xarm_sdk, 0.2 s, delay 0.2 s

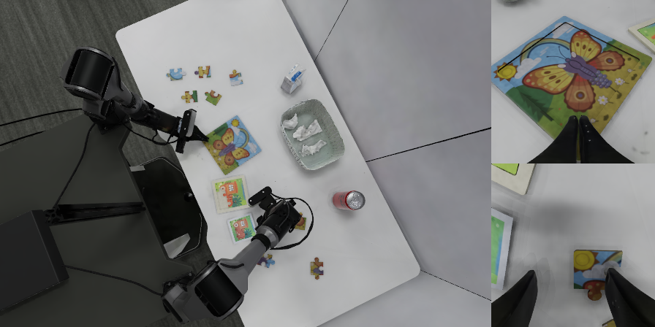R 334 -208 30, -8 -2 -100, 97 23 -8, 55. L 235 112 30, 59 -50 -63, -65 -76 0, 0. Camera 275 -124 1032, 5 10 -99, 91 -40 1
right.set_servo_cartesian([333.6, -208.1, 29.6, -175.3, 0.1, 103.5])
right.set_gripper_position(468)
left.set_servo_cartesian([235.5, 112.2, 30.3, -179.9, -50.9, -40.6])
left.set_gripper_position(0)

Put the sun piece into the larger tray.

right.set_servo_cartesian([351.6, -203.7, 32.8, -180.0, 0.2, 103.6])
right.set_gripper_position(473)
left.set_servo_cartesian([236.0, 112.5, 30.6, -179.8, -51.0, -40.6])
